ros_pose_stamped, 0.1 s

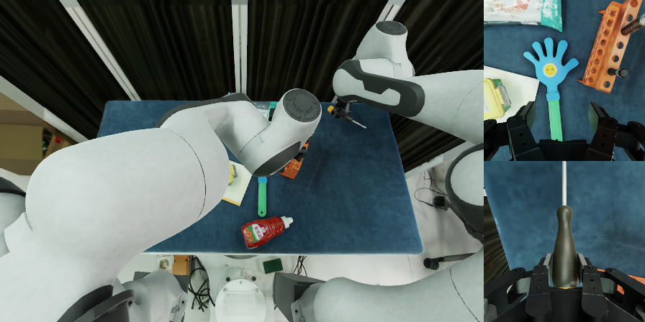R 639 -303 132, -3 2 -100, -99 11 3, 28. L 416 -79 189, 12 1 -99, -7 -100 -2, 62. Camera 118 6 872, 38 2 -93, 7 -100 0
right_pose: {position: {x: 0.6385, y: -0.3025, z: 0.1317}, orientation: {x: 0.666, y: -0.746, z: -0.017, w: 0.007}}
right_gripper: {position: 0.0280}
left_pose: {position: {x: 0.4156, y: -0.0794, z: 0.1886}, orientation: {x: -0.997, y: 0.037, z: -0.060, w: 0.006}}
left_gripper: {position: 0.0616}

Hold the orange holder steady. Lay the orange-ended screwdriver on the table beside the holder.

right_pose: {position: {x: 0.6408, y: -0.3228, z: 0.0986}, orientation: {x: 0.636, y: -0.762, z: 0.079, w: 0.096}}
right_gripper: {position: 0.0002}
left_pose: {position: {x: 0.3955, y: -0.0557, z: 0.2081}, orientation: {x: -0.999, y: 0.009, z: -0.034, w: -0.003}}
left_gripper: {position: 0.0621}
